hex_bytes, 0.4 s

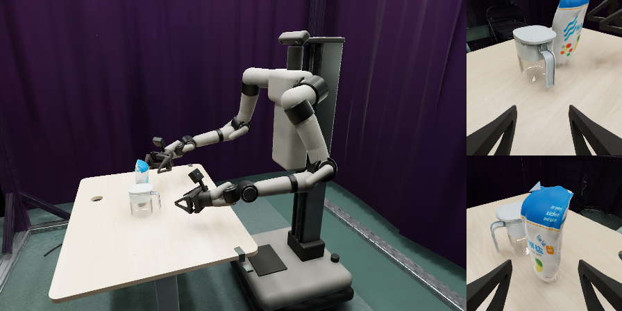R -348 493 1170, -34 21 -91, -94 -1 35, 71. L -188 525 964, -89 25 38, 39 0 92, 54. Base. Camera 614, 0 34 94, 100 0 0

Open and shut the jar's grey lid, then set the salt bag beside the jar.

80B7FB7647FD7F580933980080080080080080063D800800800
